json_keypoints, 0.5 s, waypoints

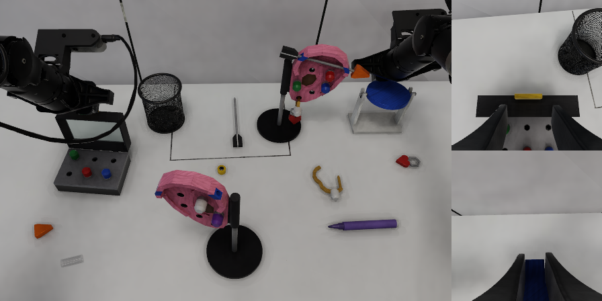R 620 -323 92, 57 1 -82, 0 -100 -1, 18. L 484 258 151, 53 -6 -85, -11 -99 0, 42. Camera 2 0 623, 62 0 -78, -1 -100 -1
{"right": {"points": [551.7, -324.1, 190.7, 619.7, -304.5, 92.0, 619.7, -342.1, 91.7]}, "left": {"points": [420.2, 264.3, 253.2, 480.0, 226.8, 151.3, 487.0, 288.3, 151.6]}}

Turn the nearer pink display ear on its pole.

{"right": {"points": [551.7, -323.0, 189.9, 619.8, -296.9, 91.3, 620.0, -347.3, 91.0]}, "left": {"points": [420.2, 264.3, 253.1, 480.0, 227.0, 151.2, 486.9, 288.2, 151.4]}}
